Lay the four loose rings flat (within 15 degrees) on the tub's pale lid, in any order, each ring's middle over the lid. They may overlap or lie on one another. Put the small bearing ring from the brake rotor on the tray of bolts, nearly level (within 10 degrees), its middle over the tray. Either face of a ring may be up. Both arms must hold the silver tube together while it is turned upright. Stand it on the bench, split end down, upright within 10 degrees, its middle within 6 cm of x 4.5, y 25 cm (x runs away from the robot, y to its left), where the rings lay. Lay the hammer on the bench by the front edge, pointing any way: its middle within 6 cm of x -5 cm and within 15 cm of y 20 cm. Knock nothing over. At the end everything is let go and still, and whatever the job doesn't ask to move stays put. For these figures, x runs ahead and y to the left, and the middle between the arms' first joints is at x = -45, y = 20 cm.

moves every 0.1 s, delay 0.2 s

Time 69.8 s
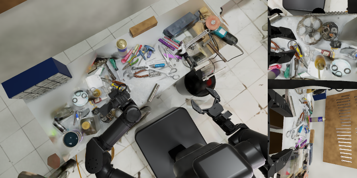C584 R602738272440527575578498563108e685683159 L478741263491598519439480576040e469680182

L475482489504502502500
L474483490504503502500
L472485490504503502500
L470487491503502502500
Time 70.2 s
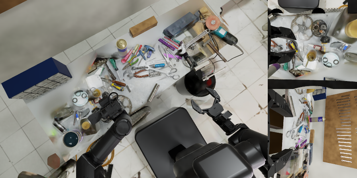C584 R602738272440527575578498563108e685683159 L467733257489596524443474578040e463676168

L469490493503502502500
L467492495503502502500
L466494496502501502500
L466495497502501502500
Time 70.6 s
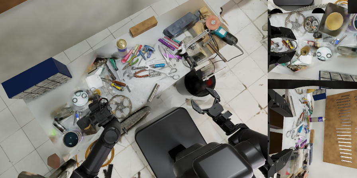C584 R602738272440527575578498563108e685683159 L455729253488595529446469579040e461674157

L466497498501501502500e500504486
L465499497501501502500e501506488
L466505497500501500500
L465507497499501500500
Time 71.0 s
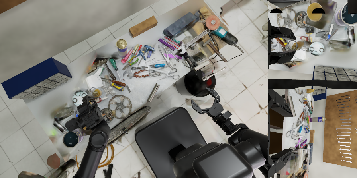C584 R602738272440527575578498563108e685683159 L441728252486594530450467580040e460674151

L468512498497501500500
L470516498496501499500
L476523499495500498500
L479526499493500498500e503514518
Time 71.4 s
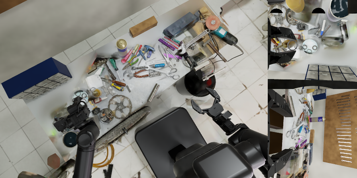C584 R602738272440527575578498563108e685683159 L428733251487595527451470582040e461676151

L485530501492500497500e505516523
L488532501492499496500
L489531500492499496500
L489531500492500496500
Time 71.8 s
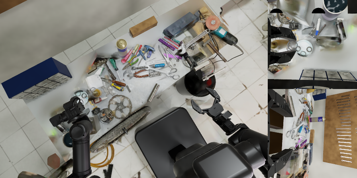C584 R602738272440527575578498563108e685683159 L422745250491598516450481585040e462680159

L493518500495500498500
L494516500496499499500
L495518501496500499500
L496520501496500498500
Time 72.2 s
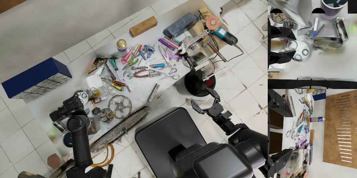C584 R602738272440527575578498563108e685683159 L419754250494600508449490586040e464682167

L496511501
L498508501
L499509502
L501511501
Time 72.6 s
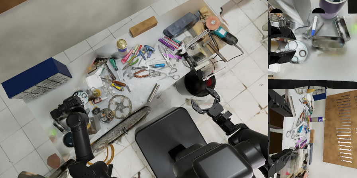C584 R602738272440527575578498563108e685683159 L417760250496600504449494586040e466684172

L501509501
L500508501
L501508501
L501508501
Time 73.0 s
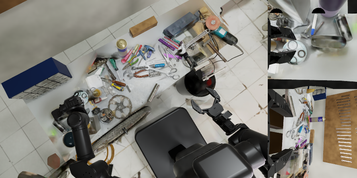C584 R602738272440527575578498563108e685683159 L417764250496600504449494586040e466685172

L501507501
L501504501
L500502501
L501501502
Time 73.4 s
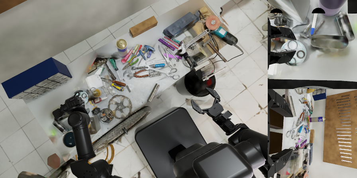C584 R602738272440527575578498563108e685683159 L417766250496600504449495586040e467686173

L501500502
L501500502
L501500502
L501500502
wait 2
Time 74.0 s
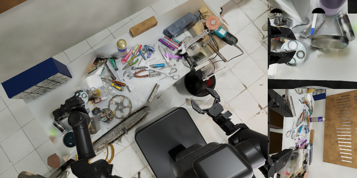C584 R602738272440527575578498563108e685683159 L417767250496600504449495586040e467686173

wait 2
R493501500501494495500 L500499500500500500514
R486503500502489490500 L500499500500500500510
R482501502503487487493e531501536 L500499500500500500507
R481500502502486487493e532502540 L500498500
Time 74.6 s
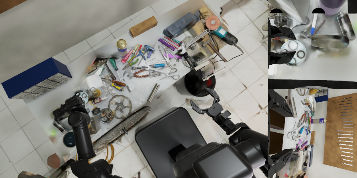C584 R599740272437531571572492569108e689684163 L418767250496600504449494586048e467686173

R479499500503484488491 L500486500
R481499501503486488494 L500473499
R483500502503487488493 L500464501502500501500
R483498502503487489495 L502462503504500502500
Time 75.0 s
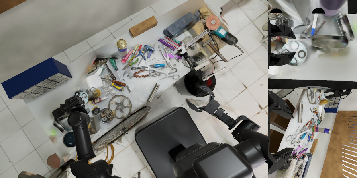C584 R591742271430544557552476582098e698686178 L418760250496600504449495586049e465684171

R488498502503491493500 L502473503503500501500
R487497503503491493495 L505473503505500502500
R486502501502489490500 L507468502507500503500
R487497502502491493500 L506473502506500502500
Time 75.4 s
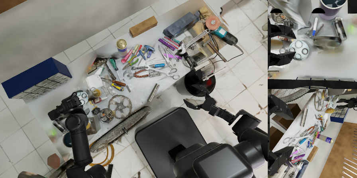C584 R587743271429551549538469587094e701690188 L419749251494599509449489586049e463680166

R486498501502491493495 L509475503507501502500
R484501500502489491500 L512470503508501503500
R486498501503491493500 L509475502507500503500
R485497501503490492495 L516479504508501502500
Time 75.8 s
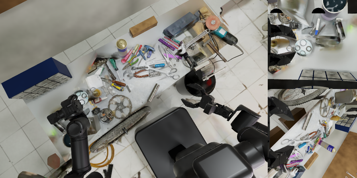C584 R582744271430560539520464591089e701694203 L422737251490598519450479584049e462678159

R483501499502487489500 L522478502509502502500
R479498501503486489493 L525480502508503502500
R479499502503486488495 L525487501507503502500
R478498502503485488493 L526492501507502502500e502506485
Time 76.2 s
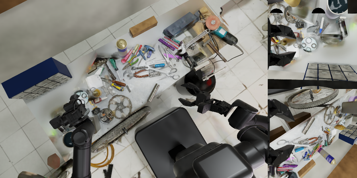C584 R577745271434569530500460592084e698697224 L430729253487594530453467582049e461677151

R478497503504485489495 L526495500506502501500e502507486
R480499504504486488493 L527498501506503500500
R480500504504486488495 L525498500506503501500
R479498505504485488493 L526499499505503501500
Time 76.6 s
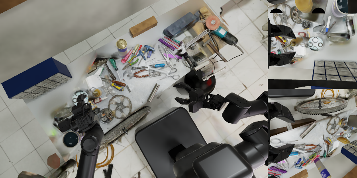C584 R570747270443580519474460588077e686697249 L440726254487591540456459580049e461677145

R480499505503486488495 L527500499505503501500
R480499506504486488494 L527500500505503501500e503510491
R480501505504486488495 L527500499505503501500e504512492
R480502505504486488494 L528502500505503500509
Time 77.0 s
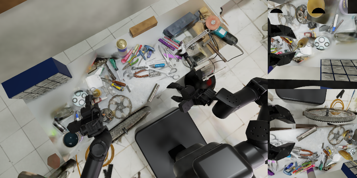C584 R562748270455589511449465579070e670693267 L451726254486587547461451578049e462678141

R480503504503486488495 L526501500505503500509
R480506504503486488494 L525500499505503501507
R480507505504486488495 L526500499505503501500
R481512504503488489495 L525500499505503500500e505513496
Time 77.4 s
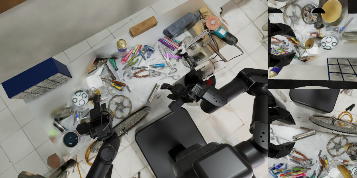C584 R555750270470595506429473565063e654687278 L462726255488583555464445576057e463681139

R482514504502490491500 L521500499504502500500e505515497
R487513503502493493500 L517502499503501500500
R491511503502495495500 L513500500
R494511501501497497500 L511501499502501500500
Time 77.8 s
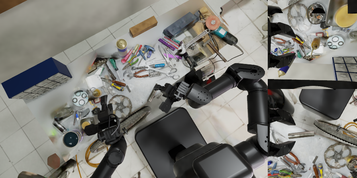C584 R548755271482598506417482553059e642683282 L470726255489579560467440573058e464684137

R495510501500498498500 L509501500
R496508500500498498500 L506501499501501500500
R497507500500498498500 L506500499
R497507500501498498500 L506500499501501500500e503506499
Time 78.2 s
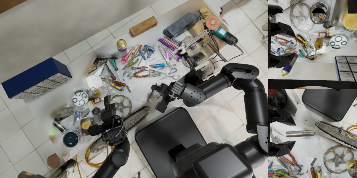C584 R546759271485599506415484550059e637683282 L474726256490578562468438572058e465686137

R496507501 L505500500e503507499
R497507500500499498500 L506501500501501500500
R498504500 L503500500
hold
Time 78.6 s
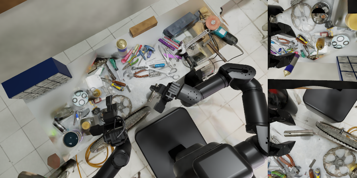C584 R544761271488599506413486548059e634684282 L476726256491577563469437572058e466687137

hold
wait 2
R500512503500498500500 L504500502504502501500
R499524506500497500500 L509501504509504501500
R502527506 L514504503510506501500
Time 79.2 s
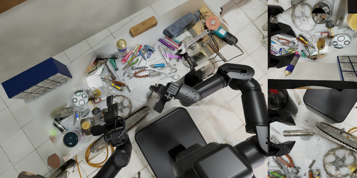C584 R543763272487599506412486546059e634685281 L477725256490574566471434570058e466687135

R501523503 L515505503511506501500
R499517501 L515506504512507501500
R499515500 L515506503511507502500e505498484
R499508500500499500478 L513507503510506502500e505502487
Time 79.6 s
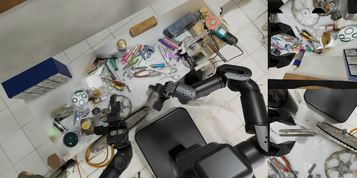C584 R544772273488599506412487545059e634687280 L483726259496561579479422559058e467684128

R500503499500499500478 L515508503511506500500
R500500500500500500460 L513507504511506501500
R500500501500500500469 L513507504511506502500
R500500501500500500479 L514508504511506501500
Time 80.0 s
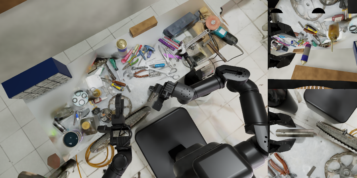C584 R543774273488599506411487545033e633689280 L488726262502545589486412545058e468684124

R500500500500500500483 L515509504511506501500
R499485501500501500482 L513509504510506501500
R499470501500501500482 L512509503508505500500
R495467503 L509507503507504501500
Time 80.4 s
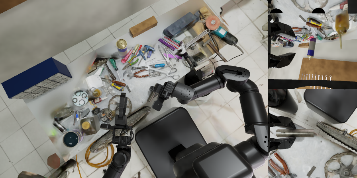C584 R544773273490599505412488545031e633688280 L495728264510529595493405530058e470687123

R491468508501503502490 L510507504506504501500
R489467511501507501490 L510507504507504500500
R484464513501507502490 L510505505508504500500
R488476508500504502490 L506505503504502500500
